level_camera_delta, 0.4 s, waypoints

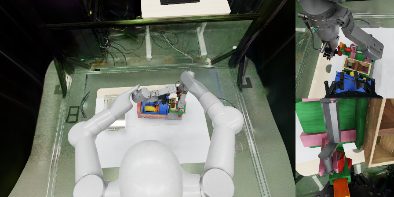R 192 1115 586, -11 97 21, -99 -13 9, 13. L 107 995 486, 64 71 30, 25 18 -95, 21. Camera 1229, -2 90 43, 100 2 0

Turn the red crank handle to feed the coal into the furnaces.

R487480502501500501498 L500500500500500500499
